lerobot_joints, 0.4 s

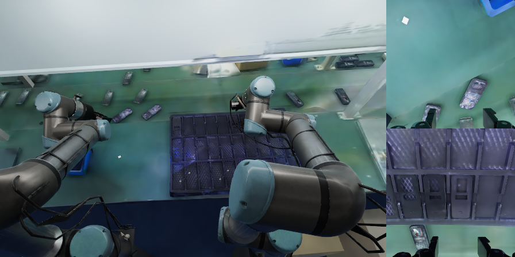R joints 77 -93 126 -148 -84 -13, 534 -270 186, 44 0 -90, -1 100 0, 52. L joints 90 -86 124 -153 -106 29, 539 366 165, 42 -27 -87, 54 84 0, 61. Camera -120 -21 1028, 55 -2 -83, -6 -100 -2
{"right_j1.pos": 76.6, "right_j2.pos": -93.0, "right_j3.pos": 125.6, "right_j4.pos": -147.7, "right_j5.pos": -84.1, "right_j6.pos": -13.0, "right_grip.pos": 60, "left_j1.pos": 90.1, "left_j2.pos": -86.2, "left_j3.pos": 123.9, "left_j4.pos": -153.3, "left_j5.pos": -105.9, "left_j6.pos": 29.3, "left_grip.pos": 69}

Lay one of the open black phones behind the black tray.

{"right_j1.pos": 77.4, "right_j2.pos": -90.8, "right_j3.pos": 125.1, "right_j4.pos": -149.1, "right_j5.pos": -84.4, "right_j6.pos": -11.7, "right_grip.pos": 59, "left_j1.pos": 91.0, "left_j2.pos": -79.8, "left_j3.pos": 120.8, "left_j4.pos": -155.2, "left_j5.pos": -107.8, "left_j6.pos": 33.5, "left_grip.pos": 69}
